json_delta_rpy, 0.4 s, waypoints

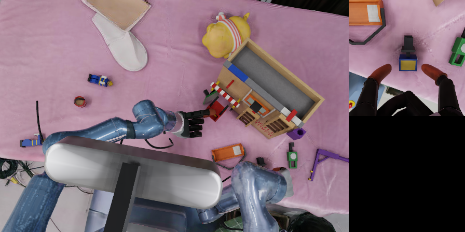R 297 -325 55, 12 5 -99, 41 -91 0, 50, tips 29 95 124, 23 137 141, 4 69 73, -14 77 67, -32 79 67. L 442 -109 111, 46 -88 -11, 0 12 -99, 50, tips -17 88 126, -3 132 151, 7 71 81, 25 77 72, 45 80 77. Camera 228 -36 1111, 18 4 -98, 20 -98 0

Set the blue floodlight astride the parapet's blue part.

{"right": {"position": {"x": 1.2, "y": -0.8, "z": -10.3}, "rotation": {"roll": -0.1, "pitch": -0.2, "yaw": -0.3}, "grip": 0.53, "thumb": {"thumb_x": 0.0, "thumb_y": 0.4, "thumb_z": -0.3}, "index": {"index_x": 0.0, "index_y": -0.5, "index_z": 0.0}, "little": {"little_x": 0.0, "little_y": 0.0, "little_z": -0.1}}, "left": {"position": {"x": 5.1, "y": -2.2, "z": 1.2}, "rotation": {"roll": -0.1, "pitch": -0.2, "yaw": 0.1}, "grip": 0.02, "thumb": {"thumb_x": 0.0, "thumb_y": -0.2, "thumb_z": 0.2}, "index": {"index_x": 0.0, "index_y": -0.4, "index_z": -0.1}, "ring": {"ring_x": 0.0, "ring_y": 0.0, "ring_z": 0.1}}}
